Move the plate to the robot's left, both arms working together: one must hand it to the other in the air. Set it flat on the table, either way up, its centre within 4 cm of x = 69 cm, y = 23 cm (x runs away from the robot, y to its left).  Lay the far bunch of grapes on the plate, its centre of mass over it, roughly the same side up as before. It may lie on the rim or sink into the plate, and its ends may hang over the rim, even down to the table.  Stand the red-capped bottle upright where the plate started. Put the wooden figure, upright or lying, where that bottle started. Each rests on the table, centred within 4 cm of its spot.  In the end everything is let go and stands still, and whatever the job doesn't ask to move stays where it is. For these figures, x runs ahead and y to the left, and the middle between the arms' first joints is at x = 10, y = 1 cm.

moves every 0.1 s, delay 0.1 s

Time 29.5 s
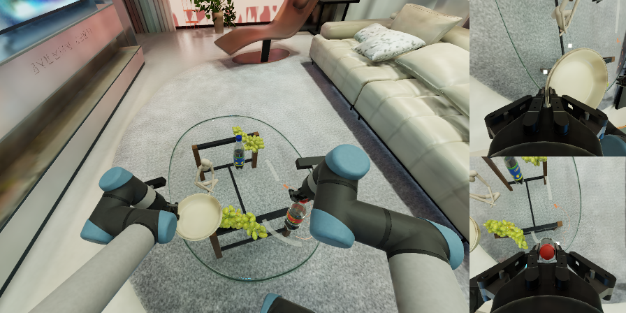C548 R555651329498597526600500508031 L438680329533594503594467506008

R502518485
R501508494
R500502499
hold
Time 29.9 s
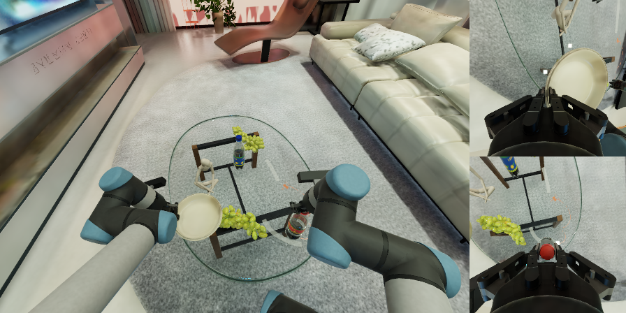C548 R556656324498597526600500506031 L438680329533594503594467506008

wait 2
R501506501
R501511501
R500515501
R500515500
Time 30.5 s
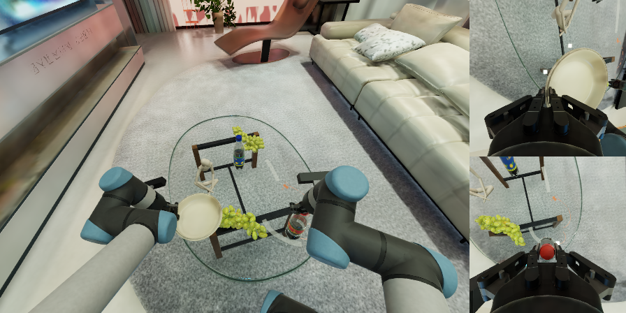C548 R556658324498596526600500506031 L438680329533594503594467506008

R500513500
R500511499
R500509500
R500507500
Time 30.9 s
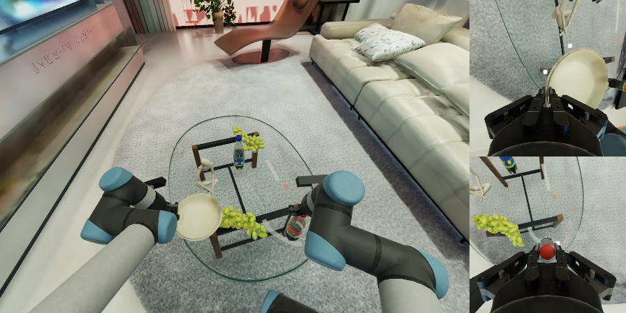C548 R556662325498596526600500506031 L438680329533594503594467506008

R500505500
R500503499
R500502499
hold
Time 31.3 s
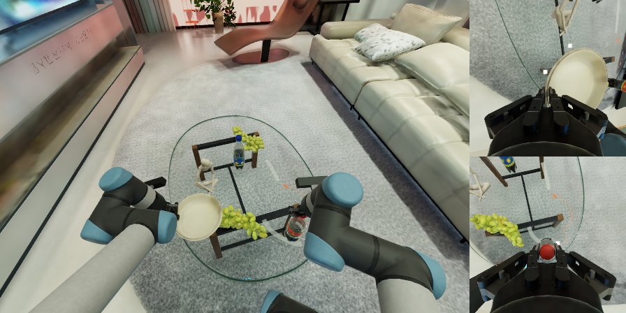C548 R556664324498596526600500506031 L438680329533594503594467506008

R499502500499500500527
R499502500499500500527
R500502500499500500527
R501500500500500499519
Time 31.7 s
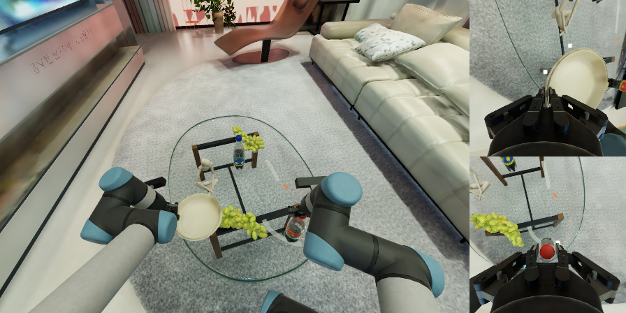C548 R556664324498597525600500506045 L438680329533594503594467506008

R500489497500500499506
R500477494
R500465491
R501461490
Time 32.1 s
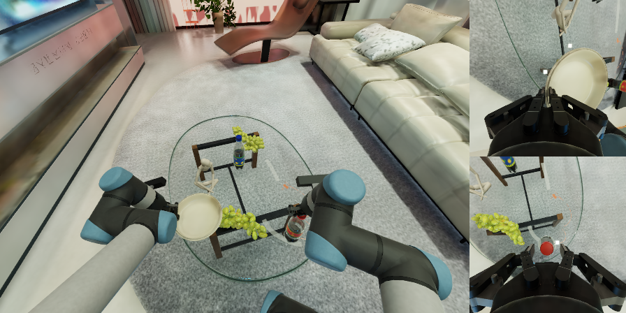C548 R556659323499597525600499506058 L438680329533594503594467506008

R501474493
R500488497
R500499500
hold
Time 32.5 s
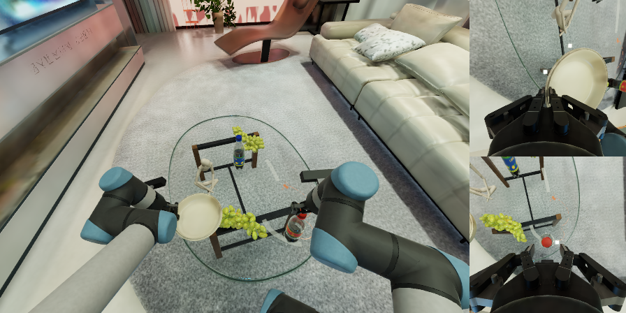C548 R556651321499597525600499506058 L438680329533594503594467506008

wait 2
R499498503500498500500
R497492509499494500500
R493484520498488499500
R488477532497482498500
R482474543496476496500
R475474553496471496500
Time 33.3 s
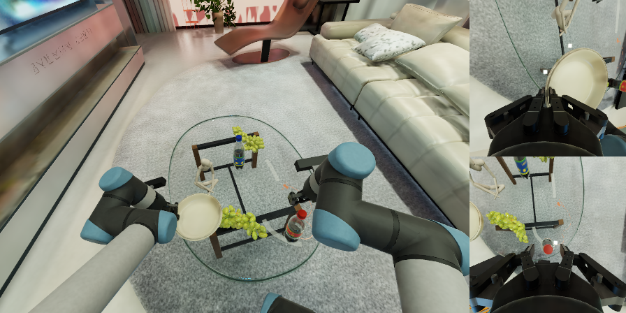C548 R553645329497597523597498523058 L438680329533594503594467506008

R465477562496467495500
R455482570495464495500
R442489574495462495500
R431498575495461495500
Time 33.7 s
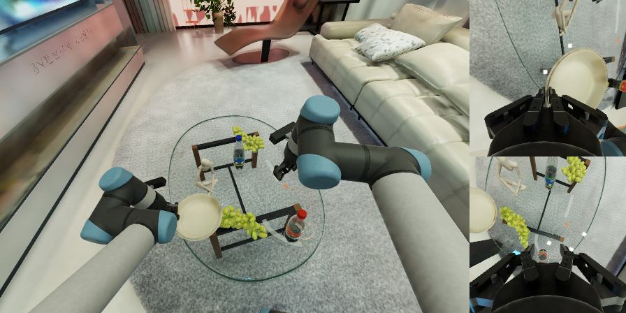C548 R540636353495599516579495561058 L438680329533594503594467506008

R419509571495460495500
R410519565495461495500
R403528556495462495500
R402534545496464495500
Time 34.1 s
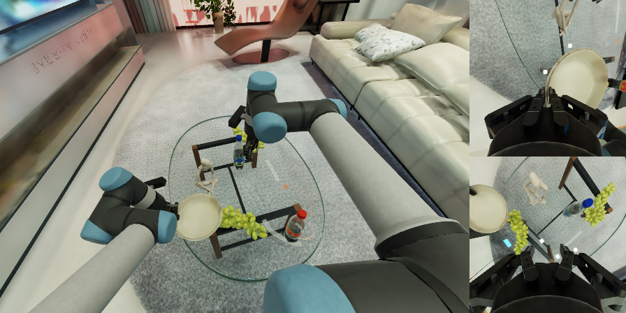C548 R510639379495600507539495592058 L438680329533594503594467506008

R405538533497467496500
R414538523497472496500
R426535514497477497500
R444529507498482497500
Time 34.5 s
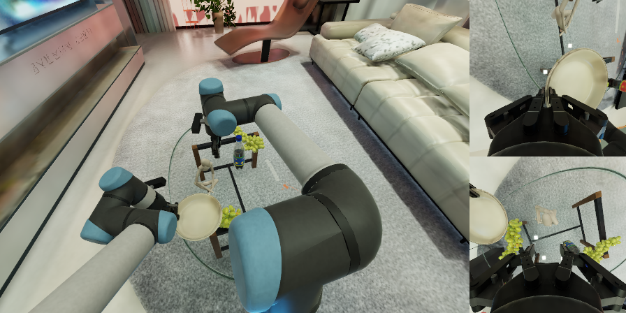C548 R476651391498600502500498600058 L438680329533594503594467506008

R465520503498489499500
R485510501499495499500
R496504500
R500503499
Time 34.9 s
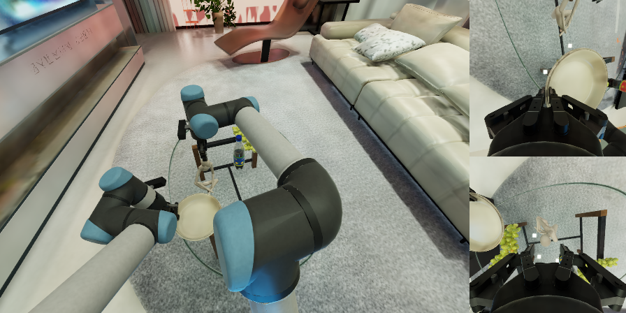C548 R464657392500600500487500599058 L438680329533594503594467506008

R499502500
hold
hold
R500502500
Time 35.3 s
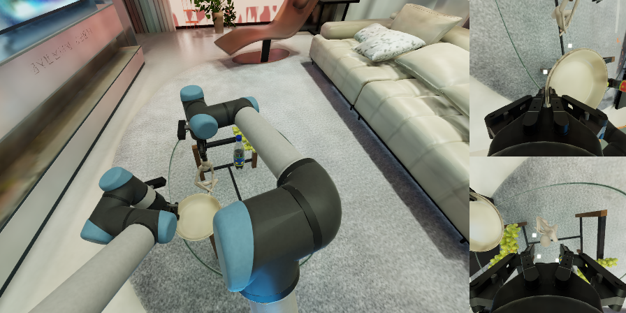C548 R464657392500600500486500599058 L438680329533594503594467506008

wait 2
R500507499
R499512497
R499516496500498500500
R498515495
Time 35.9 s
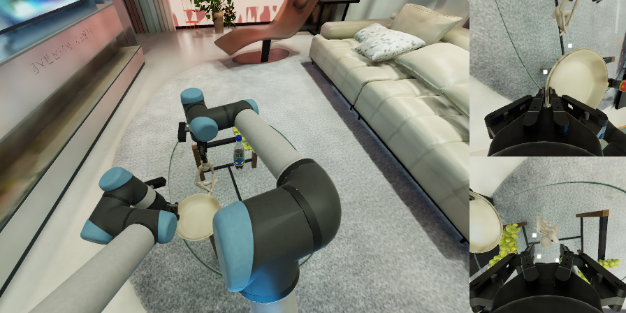C548 R464660392500600500486500599058 L438680329533594503594467506008

R499515497
R499514497
R500515499
R500515499
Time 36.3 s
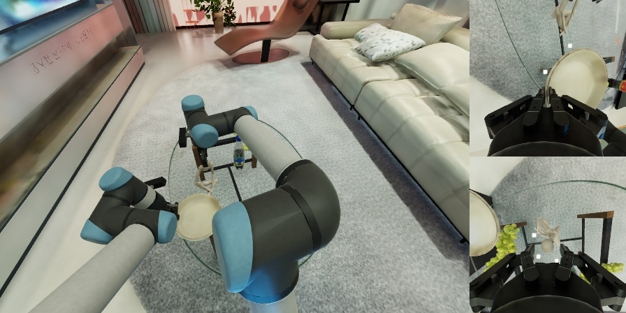C548 R463666391500600500485500599058 L438680329533594503594467506008

R500510500
R500508500
R500508500
R500508500
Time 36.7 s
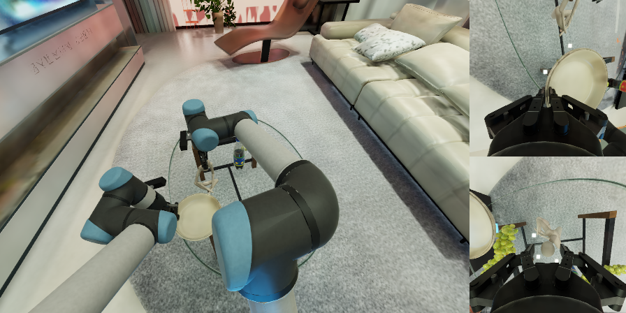C548 R463670390500600500485500599058 L438680329533594503594467506008

R500506500
R500504500
R500503500
hold
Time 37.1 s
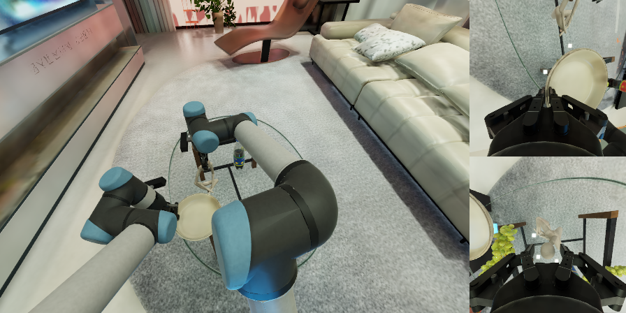C548 R463671391500600500485500599058 L438680329533594503594467506008

hold
R500500500500499500460
R500499500500499500460
R500498500500499500460
